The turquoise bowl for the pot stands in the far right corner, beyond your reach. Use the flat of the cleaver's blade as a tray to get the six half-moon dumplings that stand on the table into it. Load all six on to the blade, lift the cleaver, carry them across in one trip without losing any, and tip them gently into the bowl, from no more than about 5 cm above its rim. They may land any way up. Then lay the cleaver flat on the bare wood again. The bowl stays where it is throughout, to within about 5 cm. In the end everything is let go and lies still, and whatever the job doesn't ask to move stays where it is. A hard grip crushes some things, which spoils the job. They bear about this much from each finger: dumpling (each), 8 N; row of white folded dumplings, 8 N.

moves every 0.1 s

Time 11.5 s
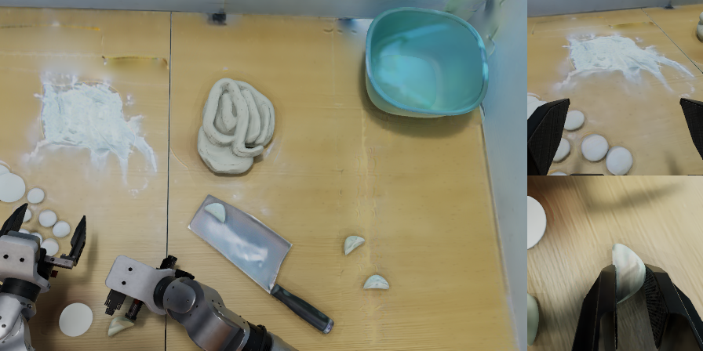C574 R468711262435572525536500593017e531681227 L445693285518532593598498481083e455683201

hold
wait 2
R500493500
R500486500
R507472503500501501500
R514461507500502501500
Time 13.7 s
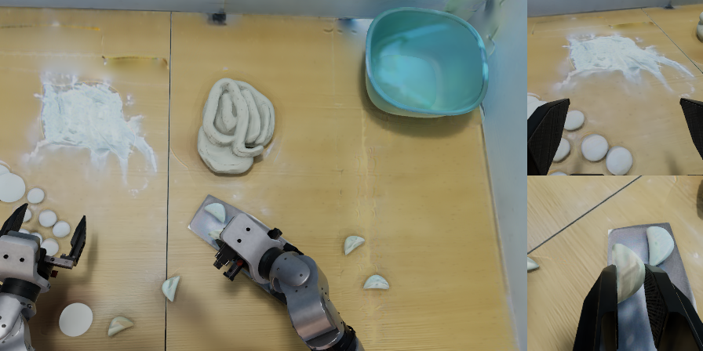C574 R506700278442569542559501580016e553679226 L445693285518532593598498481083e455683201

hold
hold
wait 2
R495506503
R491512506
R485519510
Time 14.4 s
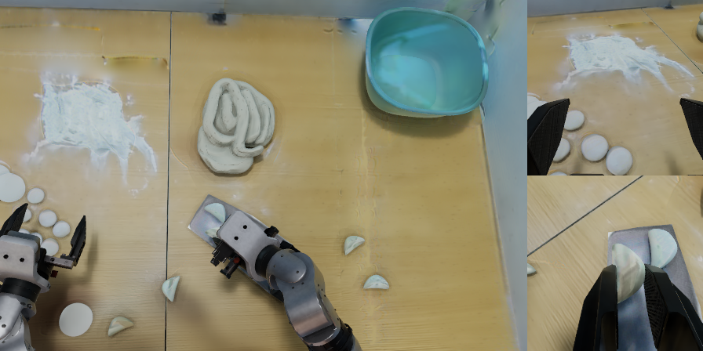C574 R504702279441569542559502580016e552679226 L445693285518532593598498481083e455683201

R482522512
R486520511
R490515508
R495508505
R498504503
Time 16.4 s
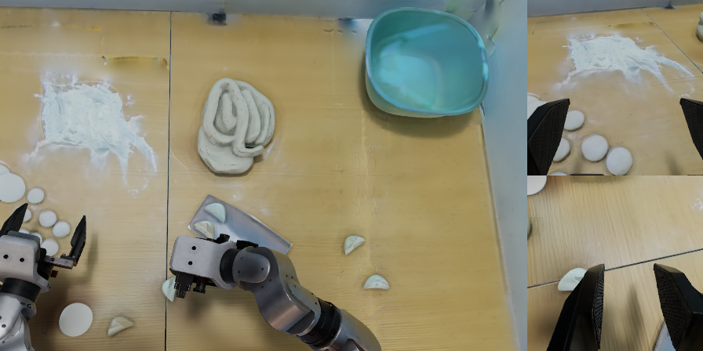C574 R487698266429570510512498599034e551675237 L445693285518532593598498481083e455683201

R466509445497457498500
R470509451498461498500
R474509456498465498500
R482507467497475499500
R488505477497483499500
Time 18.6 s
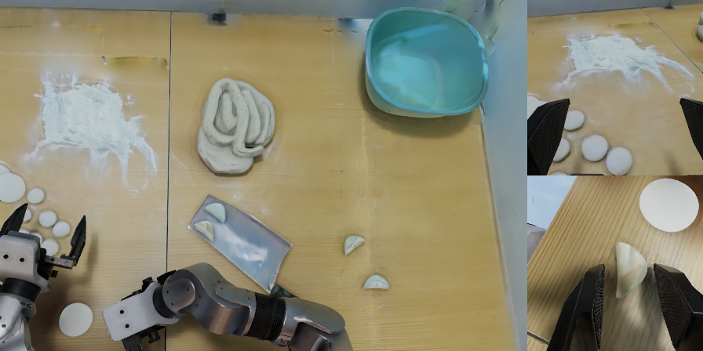C574 R468709242437571469458503591034e539674241 L445693285518532593598498481083e455683201

R495511498501499499495
R497505498501499500495
R499502499501499500495
R500502499501500500495
R500502499501500500495
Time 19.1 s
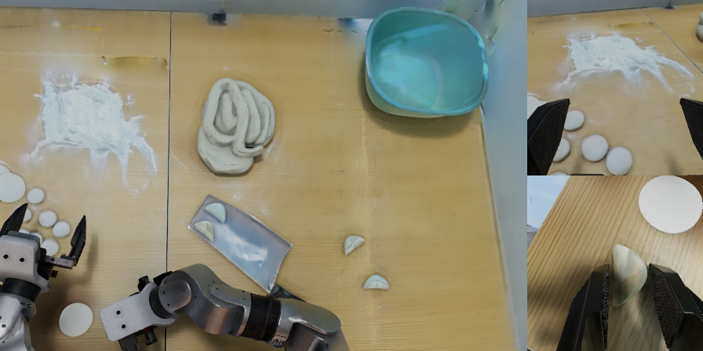C574 R467711241437571469458502591026e538675241 L445693285518532593598498481083e455683201

R500502499501500499495
R500502499501500499495
R501502499501500499495
R501502500501500499495
R501502501500500499495
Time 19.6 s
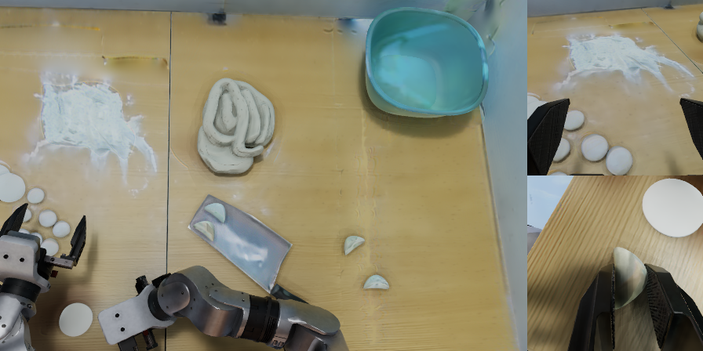C574 R467711241437571469457502590019e538675240 L445693285518532593598498481083e455683201

R501502501
R501502501
R501502502
R501494502
R501487502
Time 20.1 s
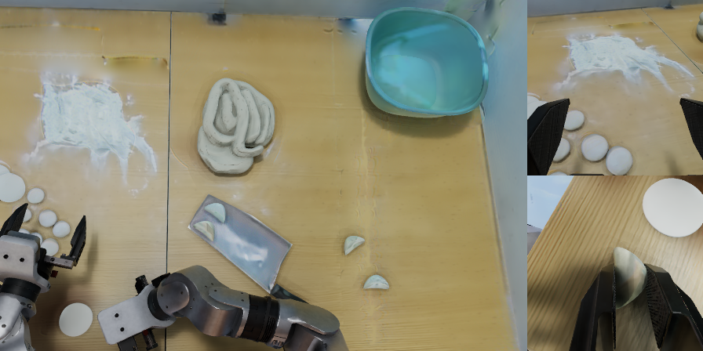C574 R467711241438572469457502590018e538675240 L445693285518532593598498481083e455683201

R507472505500504500500
R511459508500506502500
R529466521500519502500
R543477530500531503500
R555488538500539504500
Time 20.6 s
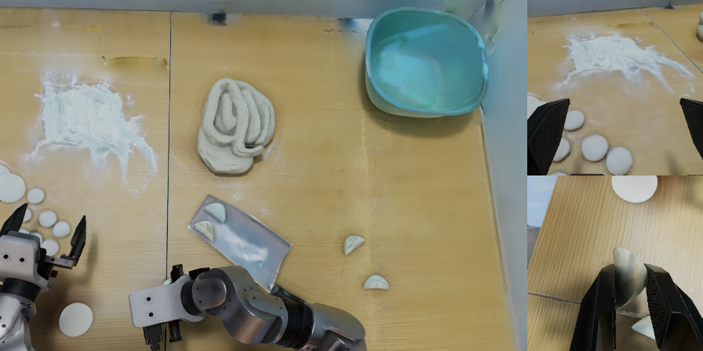C574 R480702248432572486483503599018e547675238 L445693285518532593598498481083e455683201

R557490544502541504500
R558491548503541504500
R560493550503542503500
R557494546504538502500
R553494542504534501500
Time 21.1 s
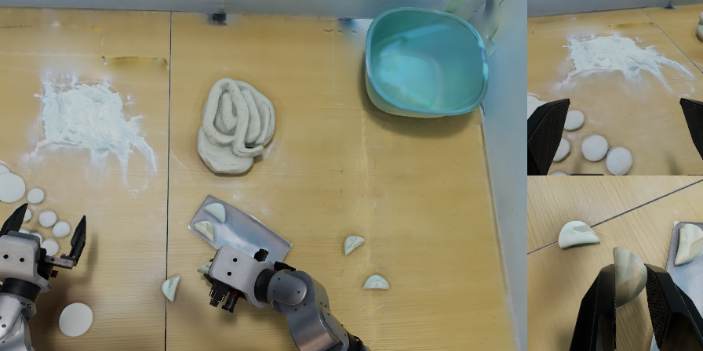C574 R504701266434570527541503591018e558678222 L445693285518532593598498481083e455683201

R540495531503525501500
R528496523502518501500
R514497512501509501500
R507498506501504500500
R503499501
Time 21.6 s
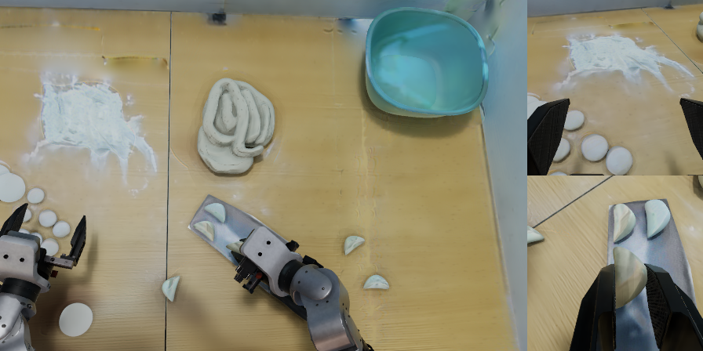C574 R513700273440569541559502581018e559678219 L445693285518532593598498481083e455683201

hold
hold
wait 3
R498506502
R497512504501501499500
R493520507
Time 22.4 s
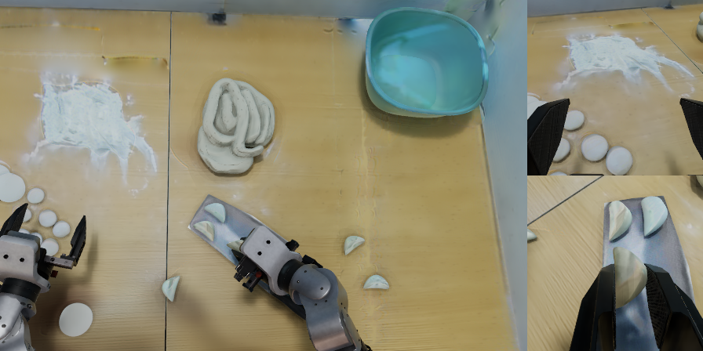C574 R513702274442569543560501580018e558678218 L445693285518532593598498481083e455683201

R490524507
R491521506
R492515504
R495508501
R496503500
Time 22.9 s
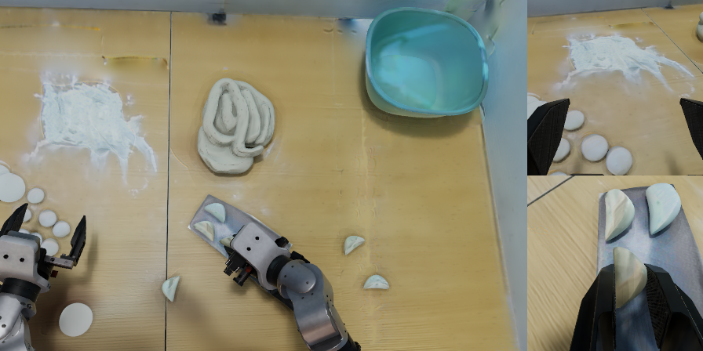C574 R511709276442569543560501580018e556680218 L445693285518532593598498481083e455683201

R497500500500499500508
R497500499500499500509
R498500499500499500506
R498501499
hold
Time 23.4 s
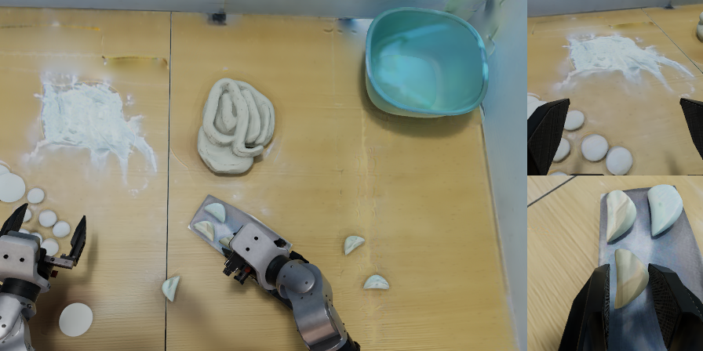C574 R510709276442569543560500580026e556680218 L445693285518532593598498481083e455683201

hold
R499492500
R499484500
R495474497500495500510
R491469494500491499510
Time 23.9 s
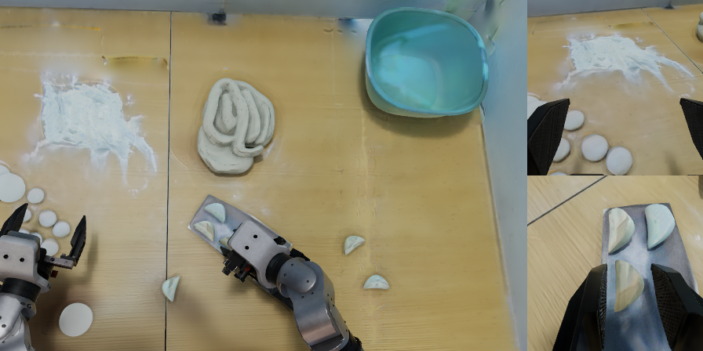C574 R509703276441569543558498582032e557678222 L445693285518532593598498481083e455683201

R488477491500478497506
R486489488499467496500
R487499488499459494500
R484501487499457495500
R483503486499457495500
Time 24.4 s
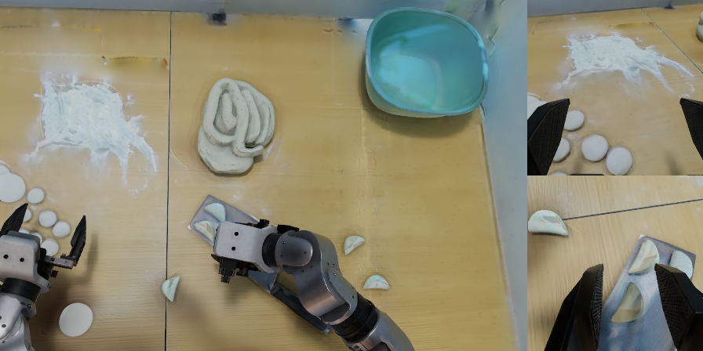C574 R503698273433574511509493599035e561670236 L445693285518532593598498481083e455683201

R483505485499457495500
R484506486500457495500
R486506488501458494500
R487506490501458494500
R488506491501458493500
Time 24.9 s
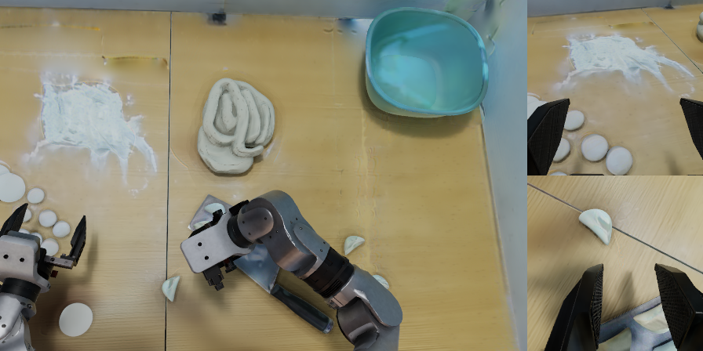C574 R495699267446579470446494584035e553663249 L445693285518532593598498481083e455683201

R489506492501458493500
R491505493502459493500e456477523
R493504495502463494500e455477518
R494503494500466495500
R495503496499476497500
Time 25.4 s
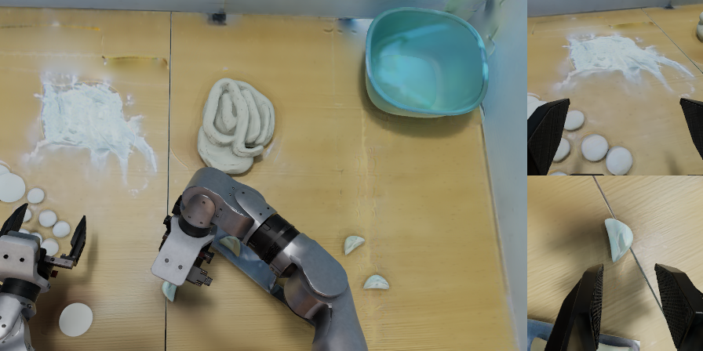C574 R489701263479584450407499537035e533655257 L445693285518532593598498481083e455683201

R499501500500485498500
R502499502500494499500
R500497502
R499496502
R498496503
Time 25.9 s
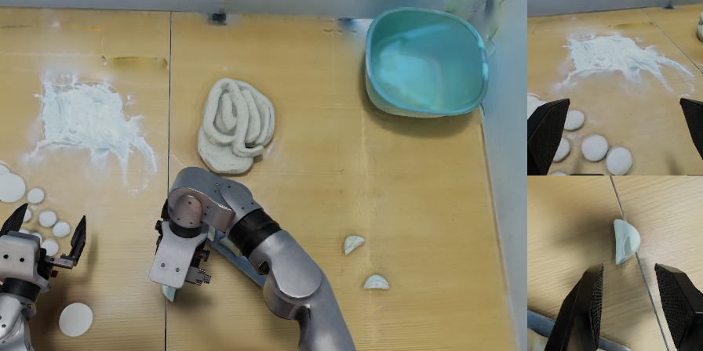C574 R489702262487584448404501527035e526652257 L445693285518532593598498481083e455683201

R497496503
R497496503
R498496502
R499497501
R499498501
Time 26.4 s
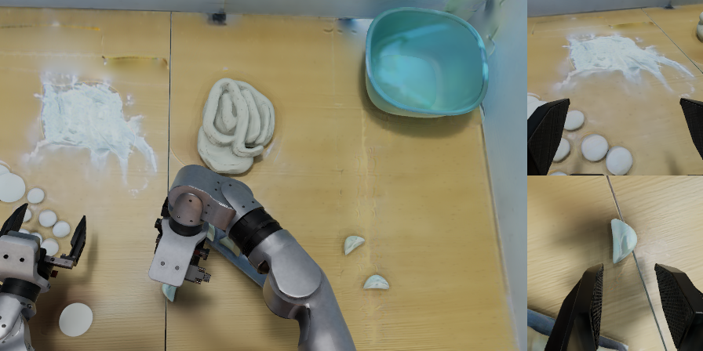C574 R489701263485584448404500528035e526652257 L445693285518532593598498481083e455683201

hold
hold
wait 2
R500507496499501500500
R500514491
R498522485500501500495
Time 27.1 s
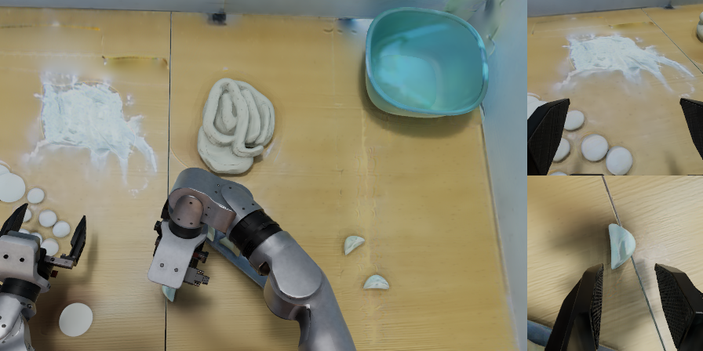C574 R488703261483583447404500530035e527653256 L445693285518532593598498481083e455683201

R499526482501500499495
R498522485501500499495
R499516489
R500510495501500498495
R501506497501499499495e499498501
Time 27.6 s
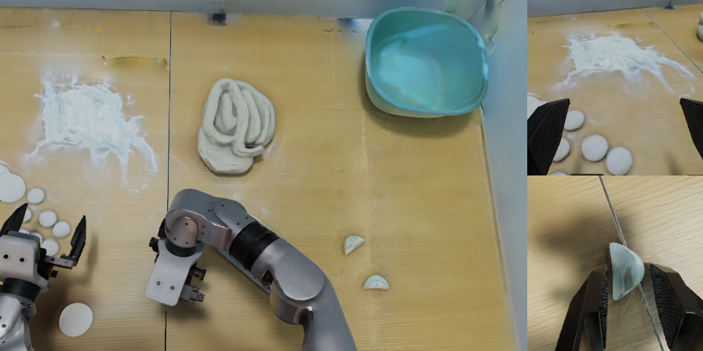C574 R487710256484584448404500530027e528656255 L445693285518532593598498481083e455683201

R502504499500500499495e499497502
R501502498499500500495
R501502498499500500495
R500501499500500500495
R500501500500500500495
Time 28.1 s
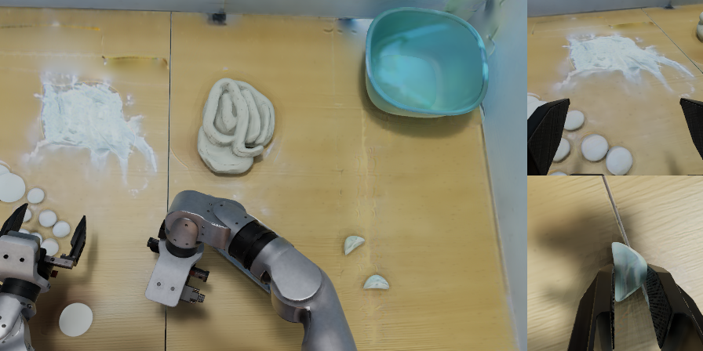C574 R487710256484584447404500529019e528655256 L445693285518532593598498481083e455683201

R500501500500500500495
hold
hold
hold
hold
R500492500
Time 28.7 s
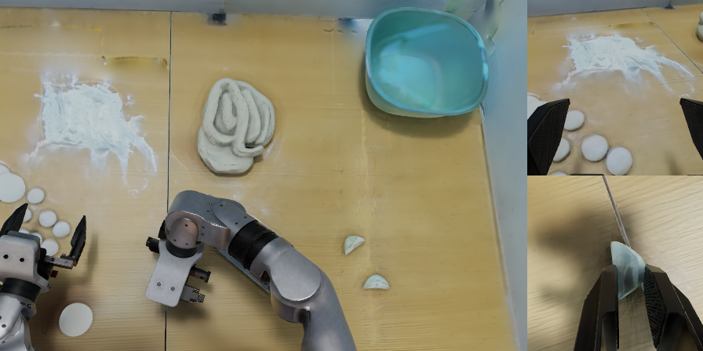C574 R488711256484584448404500529016e529655256 L445693285518532593598498481083e455683201

R500484500
R504472503500504500500
R507464505500508500500
R511470508499521501500
R511480508499533502500
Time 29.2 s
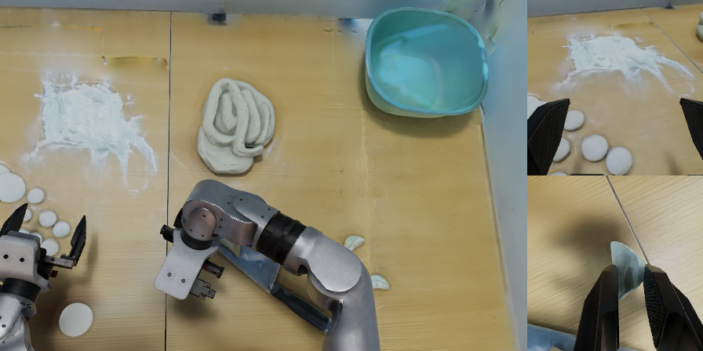C574 R493701260477584451411501545016e540649259 L445693285518532593598498481083e455683201

R514491512499541503500
R515495514500542502500
R517497517500542502500
R518497519501542502500
R519497520501543502500
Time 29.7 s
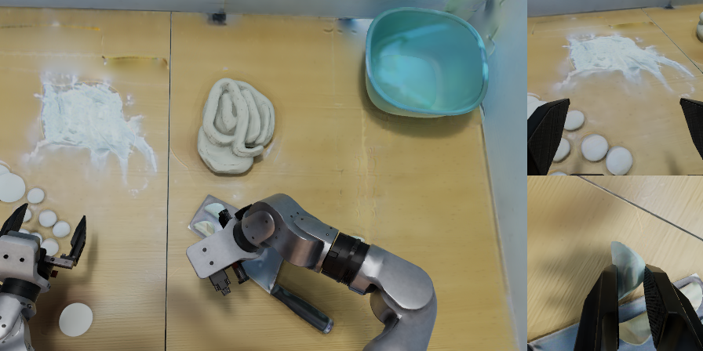C574 R502700266451584475455501589016e560647253 L445693285518532593598498481083e455683201

R520497521501543502500
R521497521501543502500
R522496523501543502500
R523496523502543502500
R524496523502543501500
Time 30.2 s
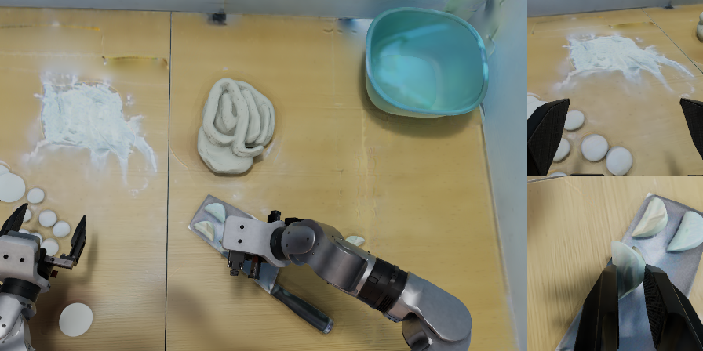C574 R512702274445583510519501598016e570648245 L445693285518532593598498481083e455683201

R523495522502539501500
R521495520501536501500e506515485
R517495516502527501500e503514488
R512494514502519500500
R507492512503509500500
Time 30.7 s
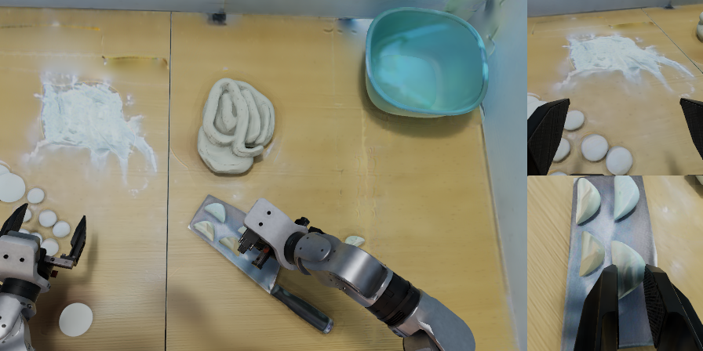C574 R519701280454583531558501582016e573653240 L445693285518532593598498481083e455683201

R504495506502504500500
R504497504
R503498503
R502498503
R502498502
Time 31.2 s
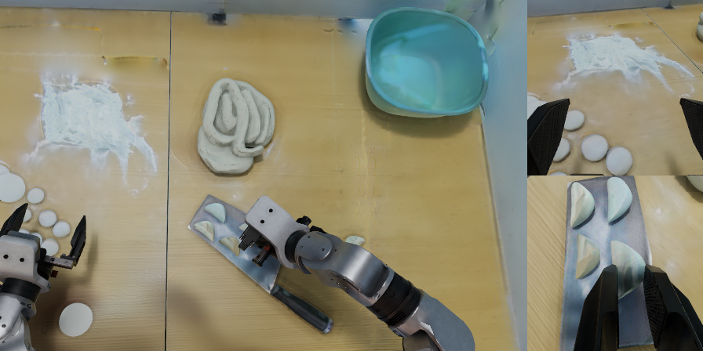C574 R520701281454583533559501580016e573653240 L445693285518532593598498481083e455683201

R502498502
R502499501
R502499501
R501500501
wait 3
R497506503
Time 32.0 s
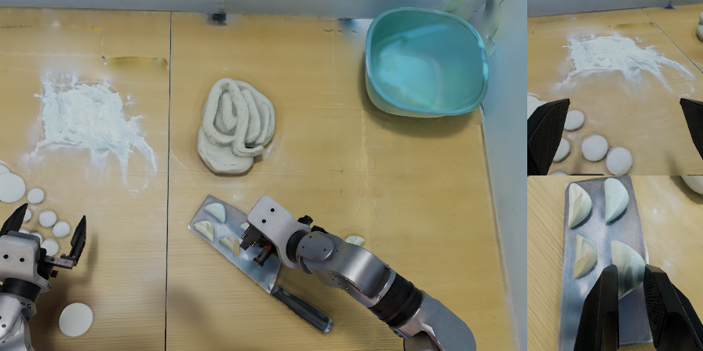C574 R520701281454582534560500580016e573653239 L445693285518532593598498481083e455683201

R494512504
R491519506
R490522508
R492519507
R495513506
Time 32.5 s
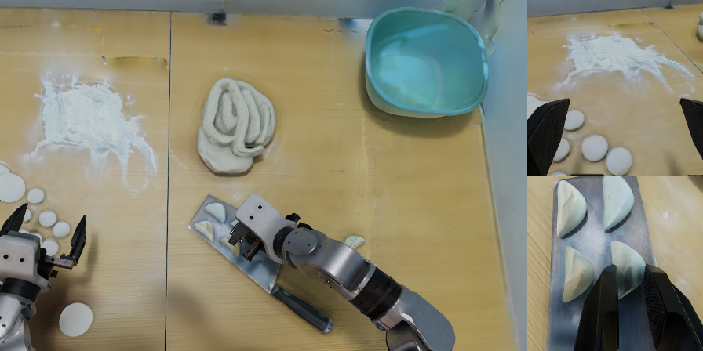C574 R517708283455583534560500580016e569658241 L445693285518532593598498481083e455683201

R497506504
R497502502
R498500500500499500511
R497499500500499500511
R497499500500499500507
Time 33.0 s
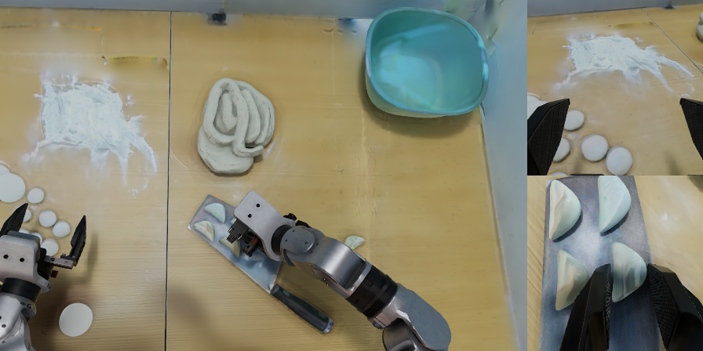C574 R516709284455583534560500580025e568658242 L445693285518532593598498481083e455683201

hold
hold
hold
R500493500501500502500
R500486500502500503500
R505473499505504506509
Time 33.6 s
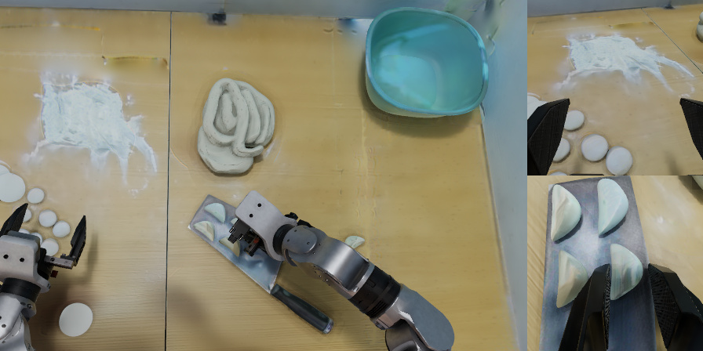C574 R517707284454581536560499580028e569658240 L445693285518532593598498481083e455683201

R509465496506508509509
R515471495506521507505
R516479497505532505500
R521489495503539503500e500524472
R528494494502541502500e497526471
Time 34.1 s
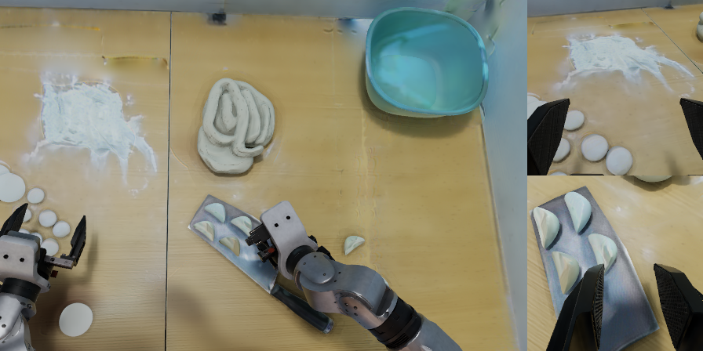C574 R525700282468576556586499550034e574660231 L445693285518532593598498481083e455683201

R533496494503542501500
R535496495504542500500
R534498493503542500500
R534500492503542500500
R535501490503543500500
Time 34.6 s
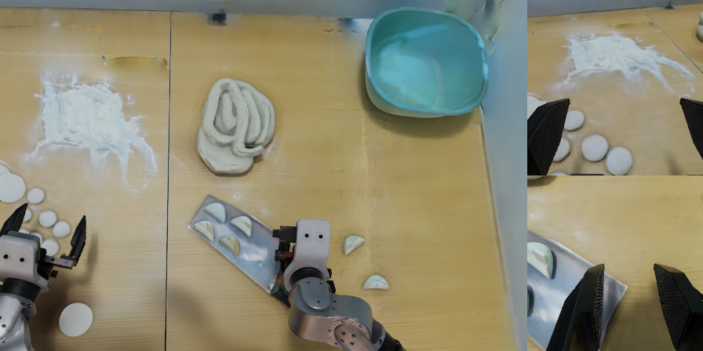C574 R539700279508574567599498490034e568671220 L445693285518532593598498481083e455683201

R536501490503543500500
R537501490503543499500
R537502489502543499500e435534479
R535504488501539498500e424532482
R538504486499536496500
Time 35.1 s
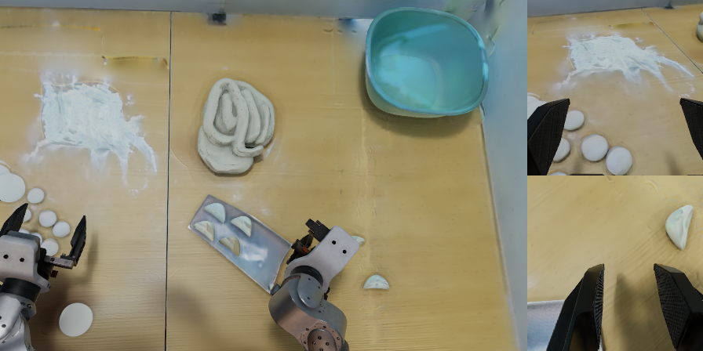C574 R551701275543574552575504434034e548682213 L445693285518532593598498481083e455683201

R539500489498525491500
R520501492499517496500
R509500495499508497500
R502501497500503498500e491500499
R498500499
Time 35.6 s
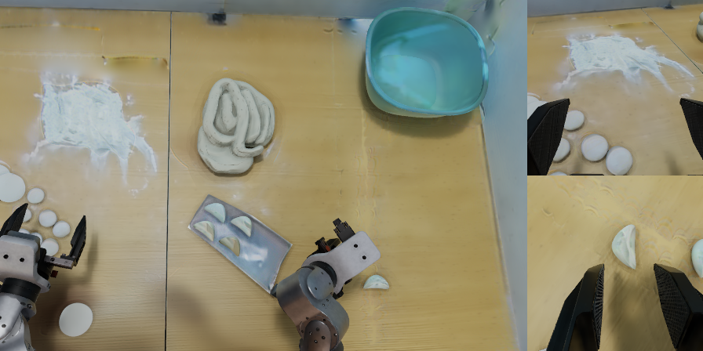C574 R559701273557571541559499419034e540683213 L445693285518532593598498481083e455683201

R497500499
R497500499
R496500499
R496500500
R497499500
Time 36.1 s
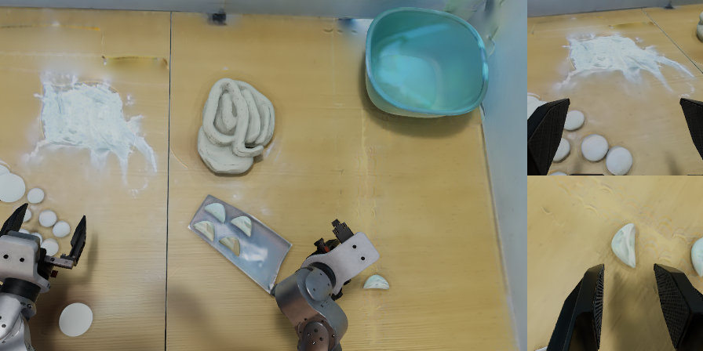C574 R559701273557571541559499419034e539684213 L445693285518532593598498481083e455683201

R498500500
hold
hold
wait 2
R505505504499501501500
R510511509499502501500
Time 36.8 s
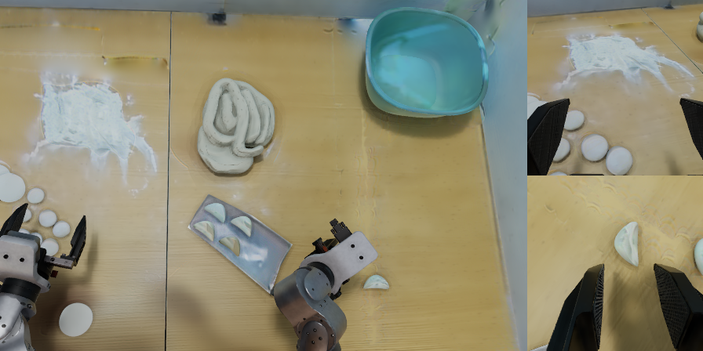C574 R559702274557571541560499420034e539683213 L445693285518532593598498481083e455683201

R516519513500502501495
R519523514500502501495e499500507
R517519511500502500495e496500506
R515514508
R510508504500501499495
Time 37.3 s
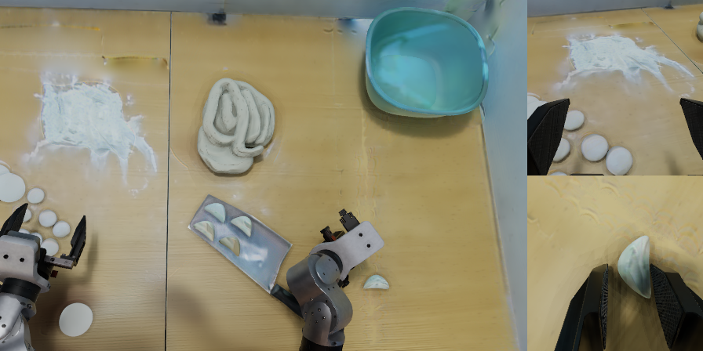C574 R565710278556572540559499419028e540683216 L445693285518532593598498481083e455683201

R505503502500501499495
R503499501501501499495
R502499501500500500495
R502499501500500500495
R501500501500500500495
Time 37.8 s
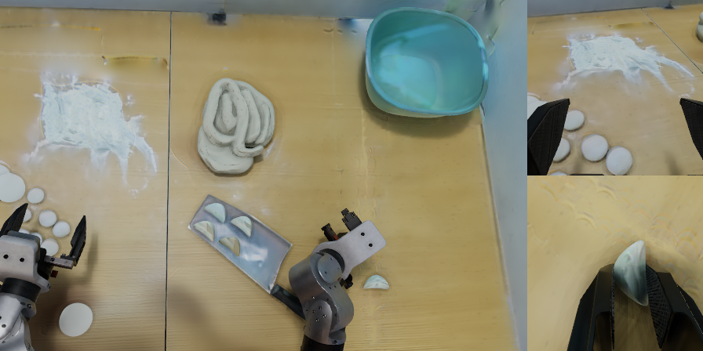C574 R566711278557572540558498419019e540683216 L445693285518532593598498481083e455683201

R500500501500500500495
hold
hold
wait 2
R500492500
R500485500
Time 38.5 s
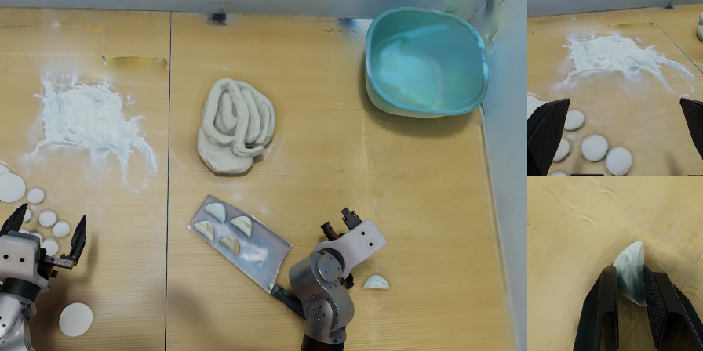C574 R566709279557572540558498419016e540683216 L445693285518532593598498481083e455683201

R494472500501496500500
R488465500501493500500
R482472500501479500500e491500504
R478483499500467500500e500501496
R475494497500459500500
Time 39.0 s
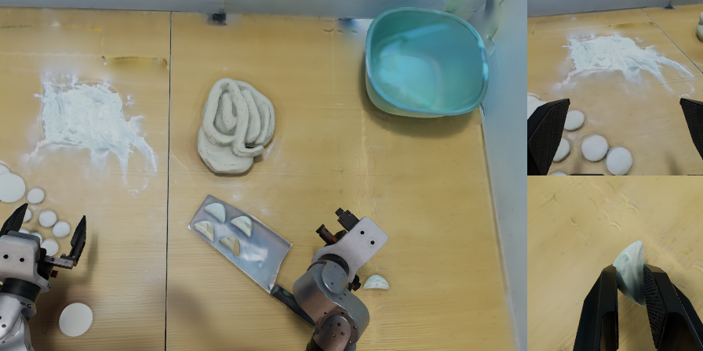C574 R560699279546571553577499436016e540683217 L445693285518532593598498481083e455683201

R471498499500456500500
R465501499501455501500
R463501499501455501500e547489484
R462502498500456502500e552482486
R459502498500456503500
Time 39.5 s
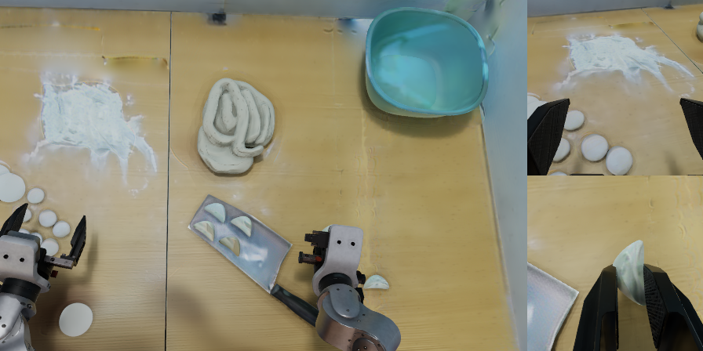C574 R548699279504571571600498497016e558678212 L445693285518532593598498481083e455683201

R460503497500457504500
R466503496500459502500
R469502498501459502500
R470503498501460502500
R473501499502463501500
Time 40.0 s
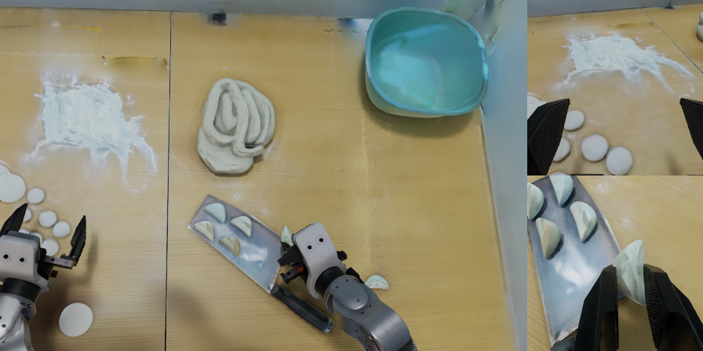C574 R532700277458570557581501558016e574667214 L445693285518532593598498481083e455683201

R476501499502467501500
R484501499501476500500
R491501501501484500500
R498500502501493500500
R503499504
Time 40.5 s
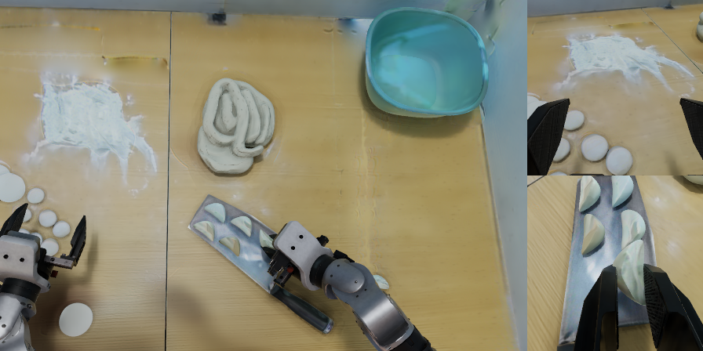C574 R525701275441570541560502580016e576662220 L445693285518532593598498481083e455683201

R505498505
R505497505
R505497505
R505497505
R505497505
